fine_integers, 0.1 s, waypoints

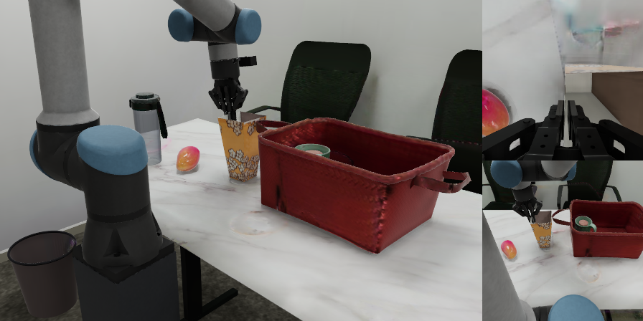R 450 108 162, -1 -14 -99, -4 -99 14, 5. Camera -435 -649 470, 73 59 -35, 63 -78 0
44970,10819,16160,30052,-657,-76,486

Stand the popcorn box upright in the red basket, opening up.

45031,11142,23384,30050,-671,-57,460
